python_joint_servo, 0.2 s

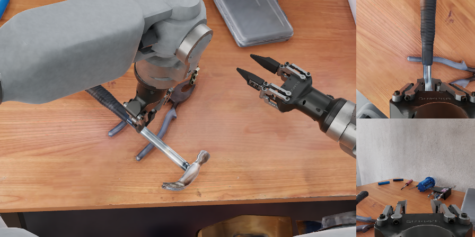R joints -34 38 -46 81 57 28 -11, 549 -125 101, 69 71 -13, 71 -70 -3, 45. L joints 6 -59 55 -88 -157 -15 -80, 450 79 38, 2 3 -100, 69 -72 -1, 15. Camera -8 190 855, 49 -19 -85, -10 -98 16
right.servo_j([-0.591, 0.664, -0.805, 1.406, 0.988, 0.490, -0.198])
right.gripper.move(0.045)
left.servo_j([0.106, -1.029, 0.958, -1.544, -2.743, -0.258, -1.404])
left.gripper.move(0.015)

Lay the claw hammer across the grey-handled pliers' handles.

left.servo_j([0.104, -1.027, 0.951, -1.544, -2.743, -0.261, -1.400])
left.gripper.move(0.000)
